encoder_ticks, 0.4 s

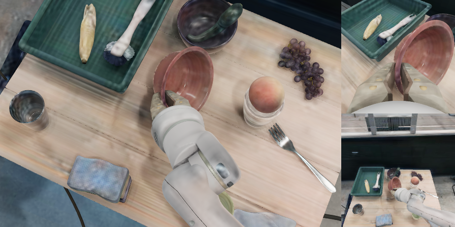R joints -48 71 96 105 -86 40 28, 526 38 141, 57 52 -63, 65 -76 -4, 6. Camera 208 -121 1101, 29 13 -95, 41 -91 0
1499,2861,3141,3238,1069,2499,2366,6

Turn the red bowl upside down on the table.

1458,2923,3127,3178,1252,2406,2276,0
